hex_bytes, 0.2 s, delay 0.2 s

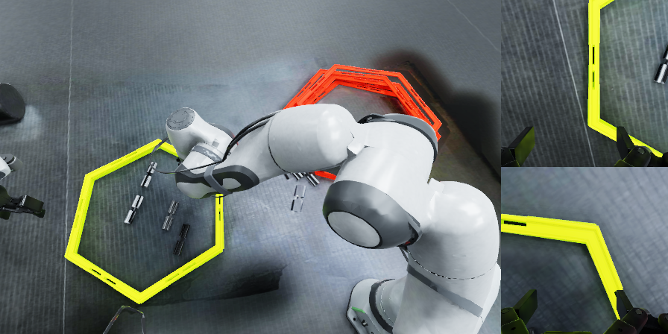R -154 860 390, 3 100 0, 94 -2 -33, 88. L -606 720 224, 0 100 0, 100 0 5, 88. Camera 925, 0 89 46, 100 0 0

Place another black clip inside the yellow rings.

91E8B080280780A83A005800800800800800800003
